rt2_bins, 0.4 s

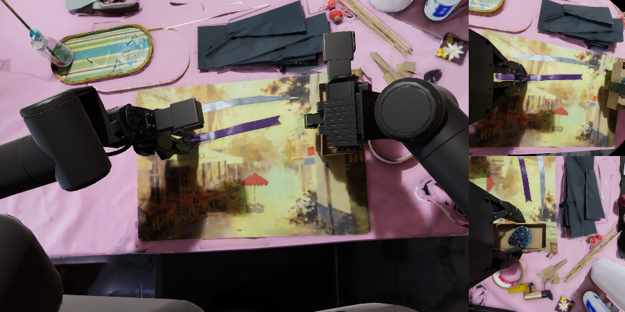R 309 -263 33, 15 1 -99, 4 -100 0, 68. L 278 39 18, 5 -25 -97, -98 -19 0, 17. Camera 151 -204 847, 11 17 -98, 1 -99 -17

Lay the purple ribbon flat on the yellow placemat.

0 128 128 128 128 128 128 120 128 128 135 128 129 128 232
